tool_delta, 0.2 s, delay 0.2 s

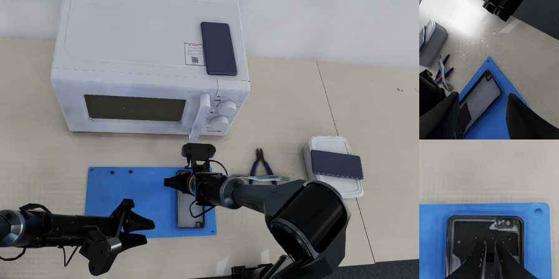R 131 838 285, -1 92 38, 100 0 4, 7. L 14 756 129, 90 44 7, -32 76 -57, 41. Camera 867, 19 88 43, 98 -21 0

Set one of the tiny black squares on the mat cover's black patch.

R495497508501499499495 L500500500500500500502
